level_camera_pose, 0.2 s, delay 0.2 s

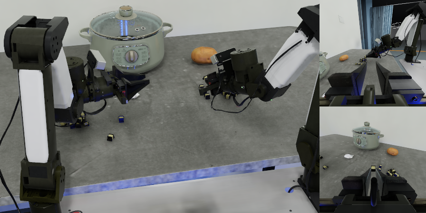R 138 653 1172, -47 37 80, 85 -6 52, 12. L -42 590 1058, 92 0 38, 38 1 -92, 26. Camera 748, 0 53 85, 100 0 0
R534663543453537580585494552012 L489647515592500538538501408026

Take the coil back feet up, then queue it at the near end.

R537672546477554581596500527000 L490647514592500538538501408026
